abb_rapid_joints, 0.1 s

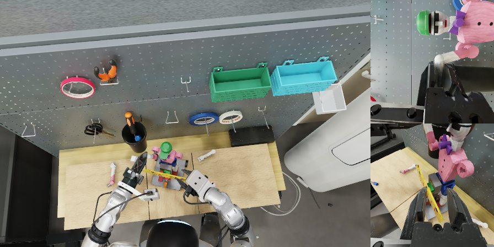R joints -27 -19 8 -49 36 80 15, 255 12 298, 50 76 -42, 83 -56 -2, 29. L joints 1 44 4 -44 53 0 -26, 302 133 349, 92 -38 -2, 4 15 -99, 14. Camera 75 -10 1257, 36 2 -93, 8 -100 1
T_ROB_R: MoveAbsJ [-27.2,-18.7,8.0,-49.5,36.3,79.8,15.3], vmax, fine, tool0;
T_ROB_R: g_MoveTo 29.1;
T_ROB_L: MoveAbsJ [1.3,44.2,4.1,-43.7,52.8,-0.3,-25.5], vmax, fine, tool0;
T_ROB_L: g_MoveTo 13.5;

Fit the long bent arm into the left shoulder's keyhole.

T_ROB_R: g_MoveTo 29.3;
T_ROB_L: MoveAbsJ [-0.6,44.7,3.8,-41.3,51.2,-1.5,-25.1], vmax, fine, tool0;
T_ROB_L: g_MoveTo 0.0;
